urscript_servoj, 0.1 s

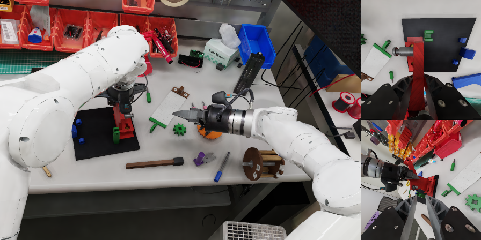R joints 36 -47 -74 -76 139 25 60, 528 -134 151, 28 90 -34, 44 -44 -78, 18. L joints 141 98 -112 -58 -40 -36 -51, 590 47 109, 26 8 -96, -31 95 0, 12. Camera -15 -8 858, 60 -15 -79, 0 -98 18
servoj([0.6314, -0.8189, -1.2856, -1.3192, 2.4220, 0.4340, 1.0507]) # right
rq_move(199) # right
servoj([2.4651, 1.7177, -1.9562, -1.0037, -0.6977, -0.6229, -0.8877]) # left
rq_move(218) # left

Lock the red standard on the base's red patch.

servoj([2.4696, 1.7164, -1.9545, -1.0068, -0.6931, -0.6196, -0.8815]) # left
rq_move(255) # left
